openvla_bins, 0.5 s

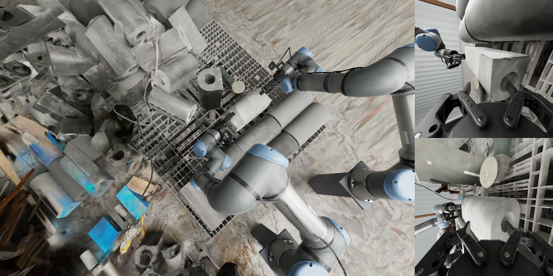R 319 -255 1174, -65 63 41, 42 -15 90, 87. L 135 -114 1139, 57 -56 61, -30 54 78, 88. Camera 1204, 1 -22 -97

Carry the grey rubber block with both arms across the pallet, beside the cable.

125 130 130 128 128 128 255 130 126 131 128 128 128 255
